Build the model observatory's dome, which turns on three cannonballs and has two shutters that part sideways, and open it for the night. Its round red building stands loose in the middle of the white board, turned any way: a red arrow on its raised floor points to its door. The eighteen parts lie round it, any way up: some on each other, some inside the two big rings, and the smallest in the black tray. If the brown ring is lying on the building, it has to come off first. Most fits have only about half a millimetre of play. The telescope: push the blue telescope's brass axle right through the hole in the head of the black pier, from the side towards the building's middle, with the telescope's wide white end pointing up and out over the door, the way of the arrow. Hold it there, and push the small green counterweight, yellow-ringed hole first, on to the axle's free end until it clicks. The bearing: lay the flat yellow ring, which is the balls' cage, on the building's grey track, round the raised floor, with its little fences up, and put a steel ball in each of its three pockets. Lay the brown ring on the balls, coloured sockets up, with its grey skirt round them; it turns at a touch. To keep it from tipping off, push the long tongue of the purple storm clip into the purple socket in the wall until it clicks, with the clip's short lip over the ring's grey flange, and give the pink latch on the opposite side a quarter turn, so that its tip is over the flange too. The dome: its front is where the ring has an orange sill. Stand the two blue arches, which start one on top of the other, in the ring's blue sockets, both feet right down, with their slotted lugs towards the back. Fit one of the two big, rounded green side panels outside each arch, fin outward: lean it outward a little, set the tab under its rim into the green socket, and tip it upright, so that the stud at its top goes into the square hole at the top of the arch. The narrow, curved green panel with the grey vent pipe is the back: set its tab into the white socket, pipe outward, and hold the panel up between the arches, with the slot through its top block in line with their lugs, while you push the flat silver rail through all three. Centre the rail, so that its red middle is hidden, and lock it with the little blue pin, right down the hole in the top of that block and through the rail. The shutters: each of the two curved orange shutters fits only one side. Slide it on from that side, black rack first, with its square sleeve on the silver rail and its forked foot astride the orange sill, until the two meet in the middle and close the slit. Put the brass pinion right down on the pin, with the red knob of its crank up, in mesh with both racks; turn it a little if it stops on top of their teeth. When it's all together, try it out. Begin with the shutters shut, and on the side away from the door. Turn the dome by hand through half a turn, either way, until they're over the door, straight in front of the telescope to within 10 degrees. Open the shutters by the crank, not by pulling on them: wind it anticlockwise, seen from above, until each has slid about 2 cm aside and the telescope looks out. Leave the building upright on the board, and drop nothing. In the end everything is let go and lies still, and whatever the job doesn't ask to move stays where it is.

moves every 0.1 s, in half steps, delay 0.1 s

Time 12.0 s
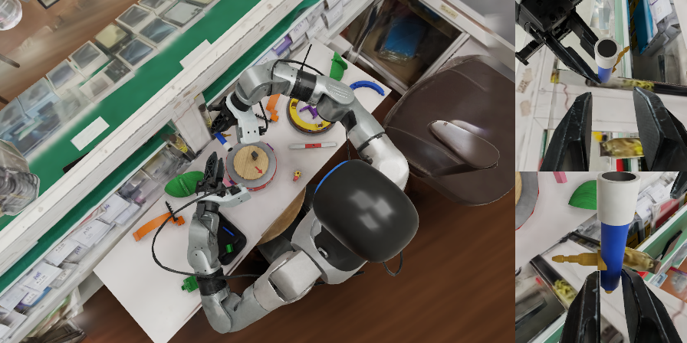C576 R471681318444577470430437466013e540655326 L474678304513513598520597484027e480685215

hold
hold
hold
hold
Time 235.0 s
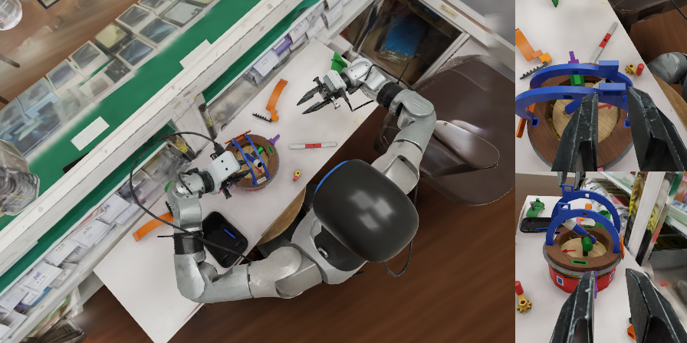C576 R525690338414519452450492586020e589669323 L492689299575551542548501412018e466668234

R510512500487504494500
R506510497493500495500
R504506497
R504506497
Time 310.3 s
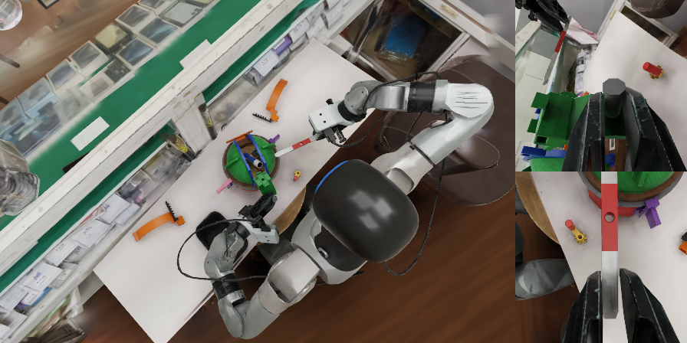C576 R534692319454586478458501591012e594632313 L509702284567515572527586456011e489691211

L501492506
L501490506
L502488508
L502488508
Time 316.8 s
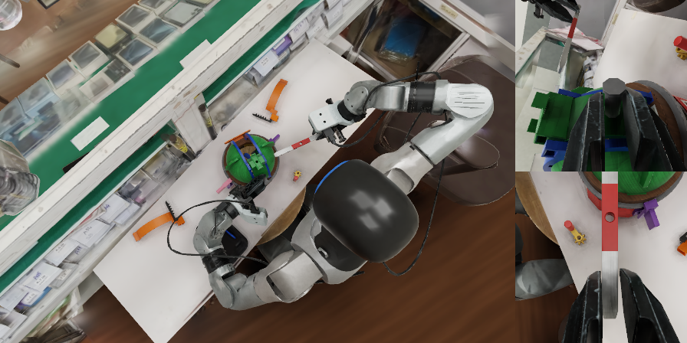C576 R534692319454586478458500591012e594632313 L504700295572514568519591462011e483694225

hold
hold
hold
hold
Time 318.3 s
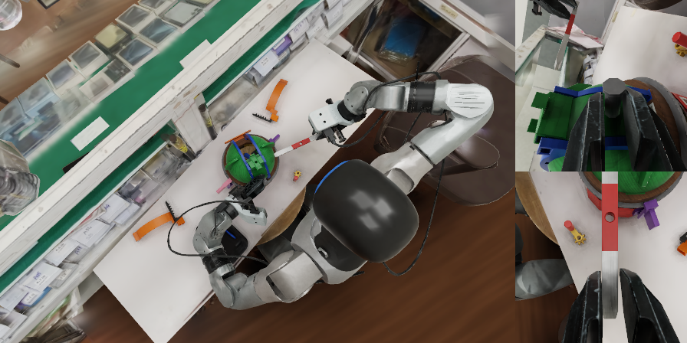C576 R534692319454586478458500591012e594632313 L503702295571514569519591462011e483695225

L500504502
hold
hold
hold
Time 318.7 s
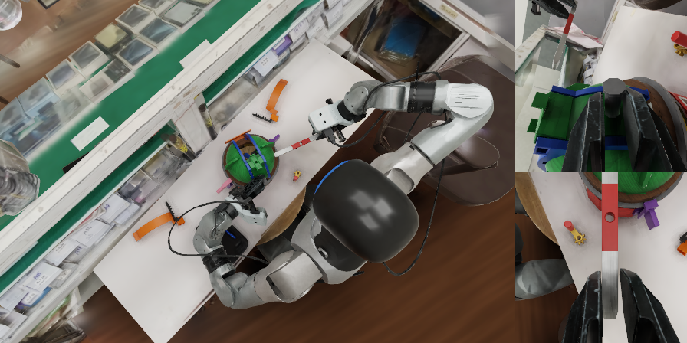C576 R534692319454586478458500591012e594632313 L503702295571514569519591463011e483695226

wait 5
L498500500498502500490
L498500500498504500490
hold
hold
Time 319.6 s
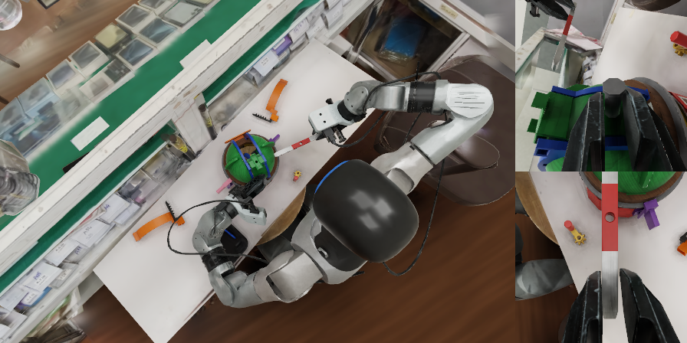C576 R534692319454586478458500591012e594632313 L503702296573514567517591462011e483695227

L498502498
L498504498
L498504500
hold
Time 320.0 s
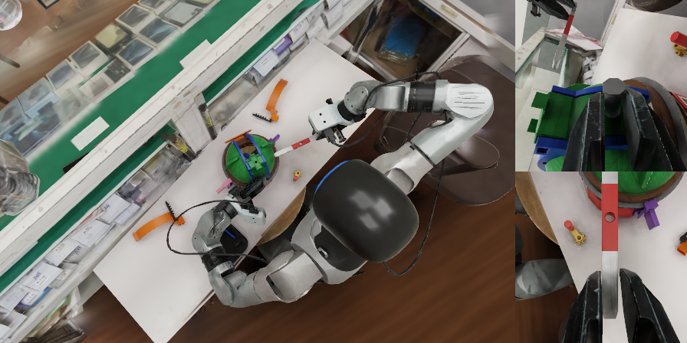C576 R534692319454586478458500591012e594632313 L503702295573514567518591462011e483695227

hold
hold
L498504500498502500490
L498506498500504500490
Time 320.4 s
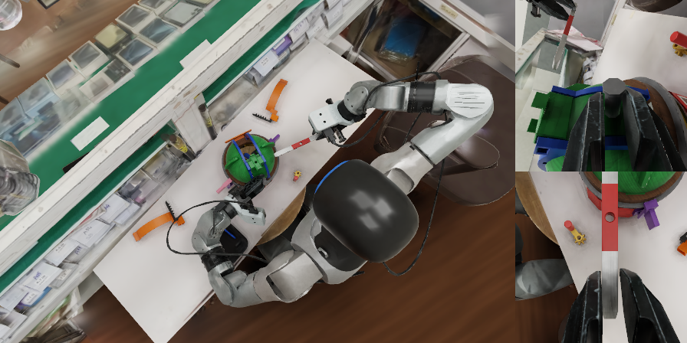C576 R534692319454586478458500591012e594632313 L503702295573514567518591462011e482695227

L498506498
L498506500
L500506500496500499490
L500506500494498501490
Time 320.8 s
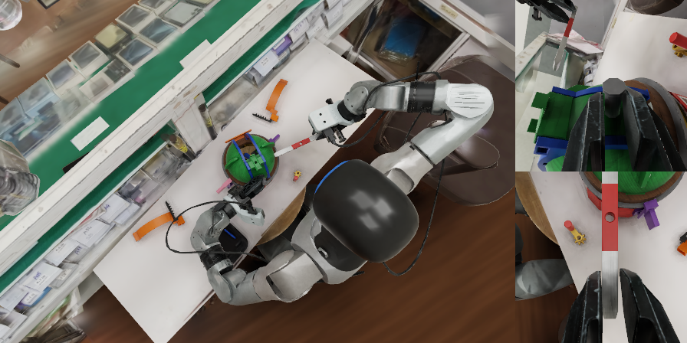C576 R534692319454586478458500591012e594632313 L503702295574512566518591463011e482694228

L498506498494498501490
L498504498494498503490
L498504498
L498504498499498504490
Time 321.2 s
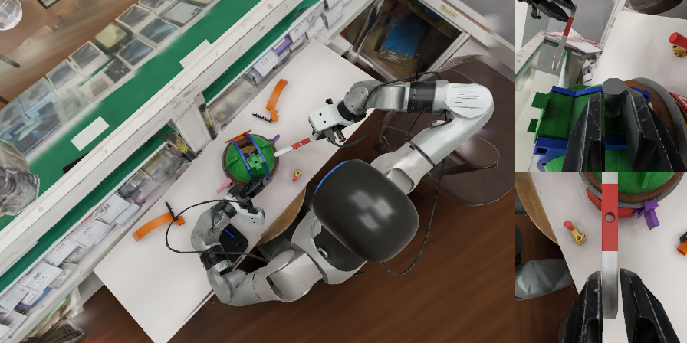C576 R534692319454586478458500591012e594632313 L503702295574514566517591462011e482694228

L498504498
L498504500501500504490
L498502502502502502490
hold
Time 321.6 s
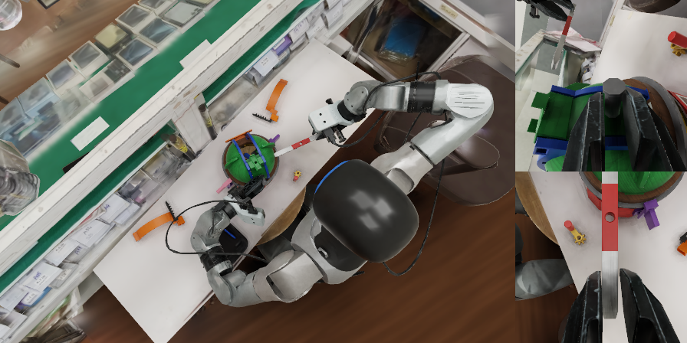C576 R534692319454586478458500591012e594632313 L503702295574514566517591462011e482694227

L500502502
L500502502498500498490
hold
hold
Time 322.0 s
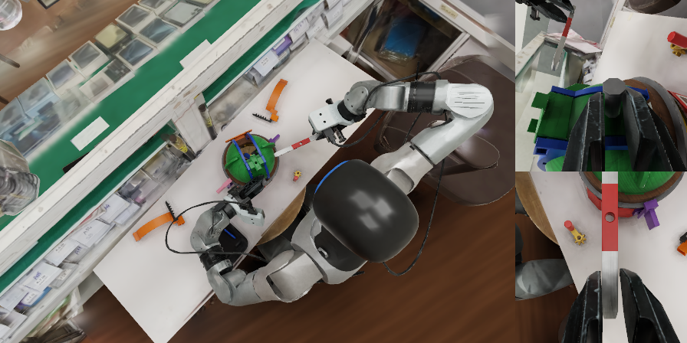C576 R534692319454586478458500591012e594632313 L503702295574514566516591463011e482694228

hold
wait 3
R492504502500498500490
R486506501
R484508503502496498490
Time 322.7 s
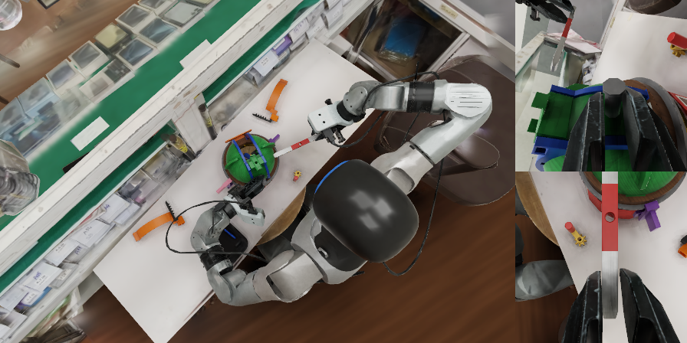C576 R533693318453585477457501590012e594634314 L503702295574514566517591462011e482694228

R489506508506498497490
R491504508506498497490
R493502507506500497490
R493502503
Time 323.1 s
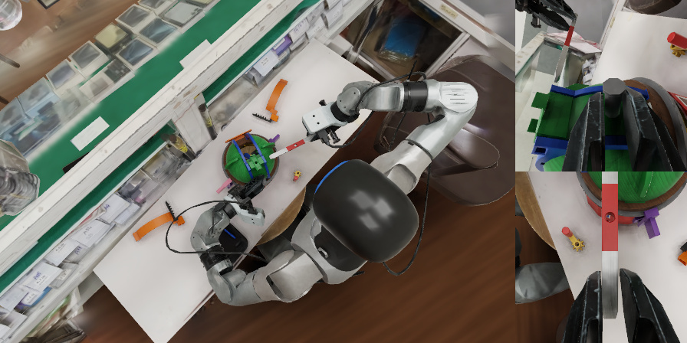C576 R530694318454586476455501589012e594642319 L503702295574514566517591462011e482694228

R494502501
R494502499
R498502498
hold
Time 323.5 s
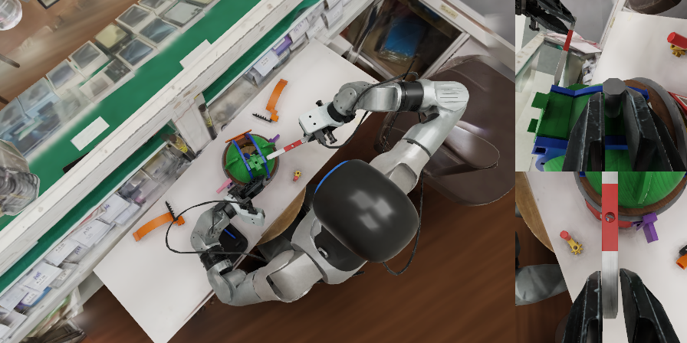C576 R529694318455586477455501589012e592646322 L503702295574514566517591462011e482694228

hold
hold
hold
R498500500
R496500501502500502490
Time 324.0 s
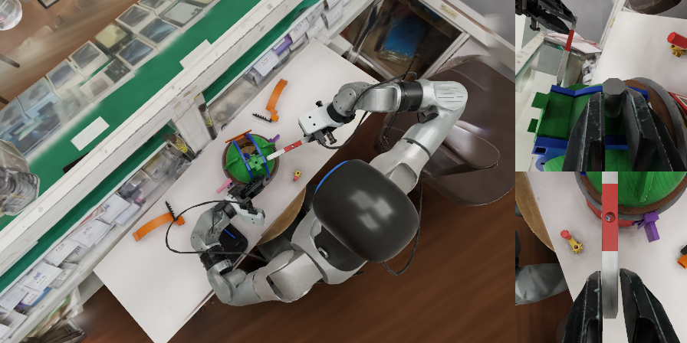C576 R529694318455586477455501589012e592646322 L503702295574514566517591462011e482694228

R496500501
hold
hold
R496500499
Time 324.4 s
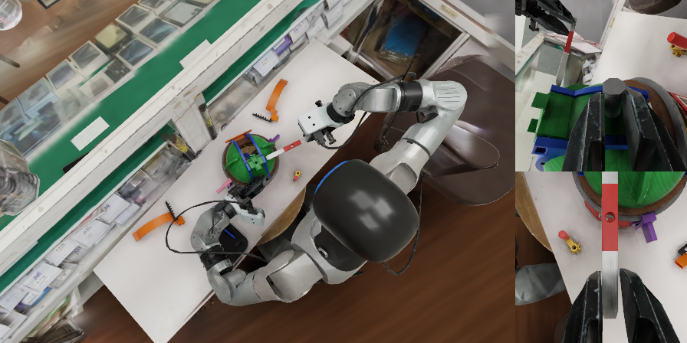C576 R529694318455586478455500589012e592646322 L503702295574514566517591462011e482694228

R495500497
R496500499
R498502498
R497500496
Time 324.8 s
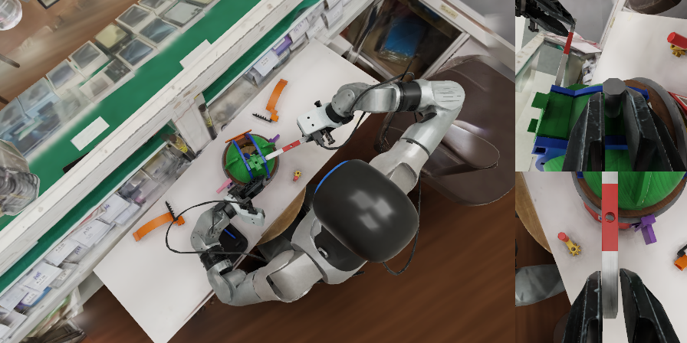C576 R528694318455586478455499589012e591647323 L503702295574514566517591462011e482694228

R495500497
R491500494
R488500492
R491502494
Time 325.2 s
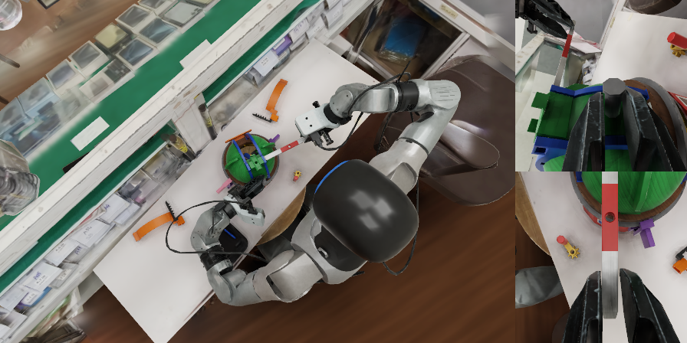C576 R526694318454586478455499589012e590649324 L503702295574514566517591462011e482694228

R495502497
R495502495
R493500495
R493500495
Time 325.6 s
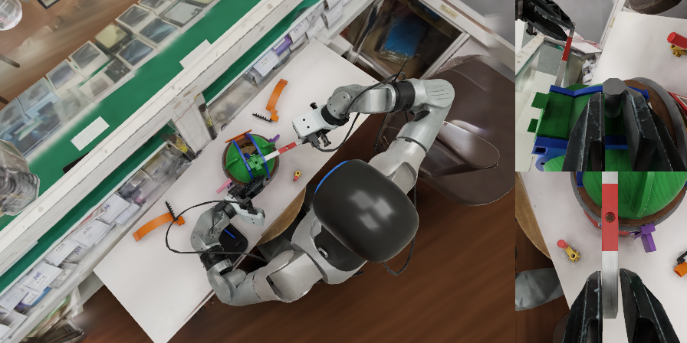C576 R525694317455586478455499589012e588650326 L503702295574513566517591462011e482694228

R495502497
R495502497
R497500496
hold
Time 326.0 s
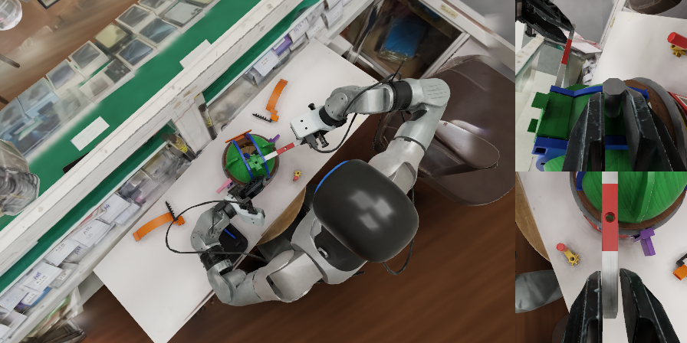C576 R524694316455586478455499589012e587651326 L503702295574513566517591462011e482694228

hold
hold
hold
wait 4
R498500500498500502490
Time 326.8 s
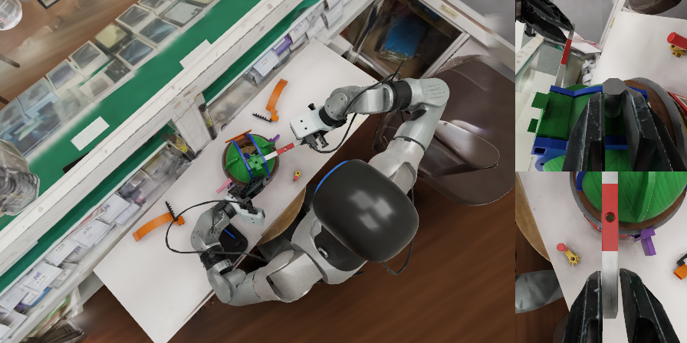C576 R524694316455587478455499589012e587651327 L503702295574514566517591462011e482694228

R496500501
R496500501
R496500499
R496500499
R495500497
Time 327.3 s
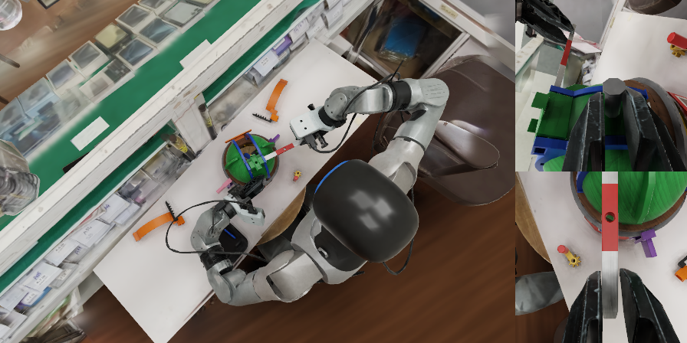C576 R524694316454586478455499589012e586651327 L503702295574514566517591462011e482694228

R495498497
R491498494
R486498492
R482498491
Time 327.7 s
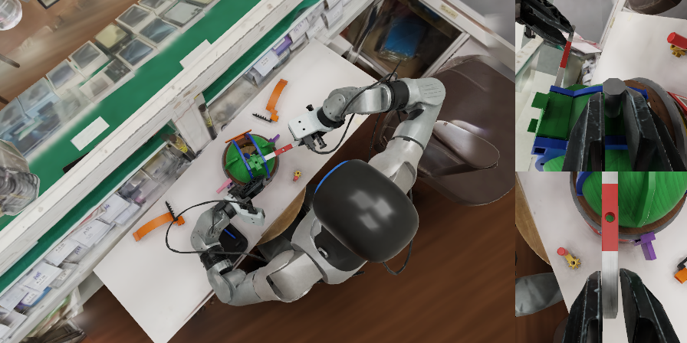C576 R522694316454586478455499589012e585652328 L503702295574513566517591462011e482694228

R482500493
R482500493
R484502493
R489502494
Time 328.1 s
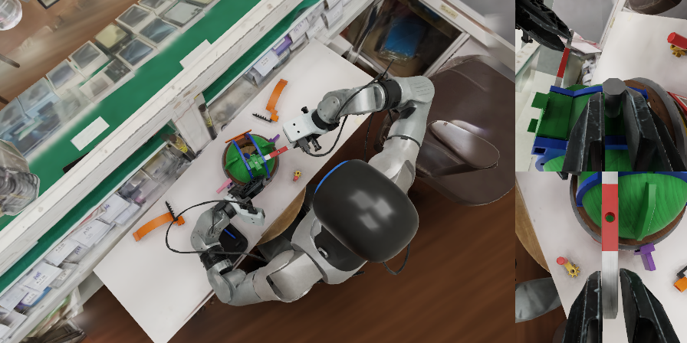C576 R519694314454586478455499589012e581654330 L503702295574513566517591462011e482694228

R491502496
R491500496
R491500496
R495502497e496488501
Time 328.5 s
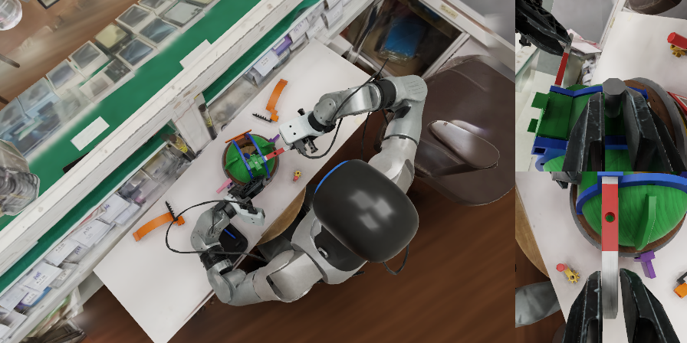C576 R517694313454586478455499589012e578655331 L503702295574513566517591462011e482694228

R493502497e496486501
R493500495
R493502495
R495502497
